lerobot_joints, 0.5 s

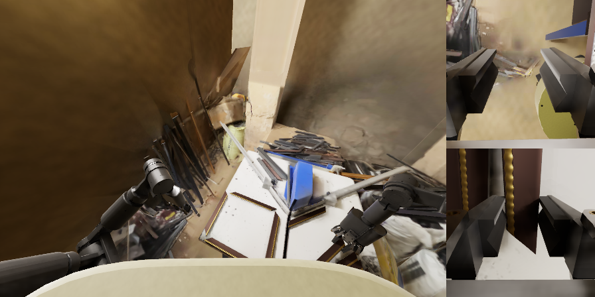R joints -16 23 -6 -102 79 71 -81, 362 -507 143, 0 -1 -100, 88 47 0, 27. L joints -117 -98 138 -102 -12 116 -29, 498 191 186, 16 -7 -99, -43 -91 -1, 37. Torso joints 185. Base. Camera 113 -1 840, 80 -1 -60, -1 -100 1
{"right_j1.pos": -16.5, "right_j2.pos": 23.1, "right_j3.pos": -5.8, "right_j4.pos": -101.6, "right_j5.pos": 78.6, "right_j6.pos": 71.0, "right_j7.pos": -81.3, "right_grip.pos": 35, "left_j1.pos": -116.9, "left_j2.pos": -97.9, "left_j3.pos": 138.0, "left_j4.pos": -102.0, "left_j5.pos": -11.9, "left_j6.pos": 116.4, "left_j7.pos": -28.8, "left_grip.pos": 48, "t1.pos": 185.4, "forward.pos": 0.0, "left.pos": 0.0, "turn_left.pos": 0.0}

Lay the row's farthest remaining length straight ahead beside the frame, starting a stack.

{"right_j1.pos": -23.3, "right_j2.pos": 35.8, "right_j3.pos": 5.9, "right_j4.pos": -99.8, "right_j5.pos": 73.7, "right_j6.pos": 80.2, "right_j7.pos": -93.9, "right_grip.pos": 23, "left_j1.pos": -116.9, "left_j2.pos": -97.9, "left_j3.pos": 138.0, "left_j4.pos": -102.0, "left_j5.pos": -11.9, "left_j6.pos": 116.4, "left_j7.pos": -28.8, "left_grip.pos": 50, "t1.pos": 185.4, "forward.pos": 0.0, "left.pos": 0.0, "turn_left.pos": -0.1}
